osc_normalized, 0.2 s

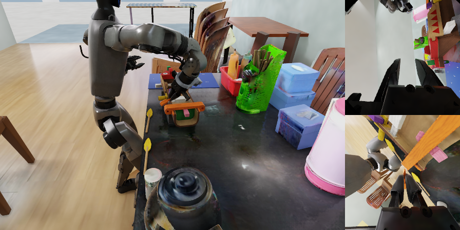R 142 -251 154, -28 45 -84, 31 -79 -53, 4. L 143 145 169, 55 -77 31, 42 -7 -90, 32. Camera -124 -886 519, 33 78 -54, 92 -39 0

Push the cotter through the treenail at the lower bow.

[0.107, 0.151, 0.057, 0.126, -0.042, 0.057, 1.00, 0.003, 0.003, 0.000, 0.006, 0.001, -0.002, 0.22]
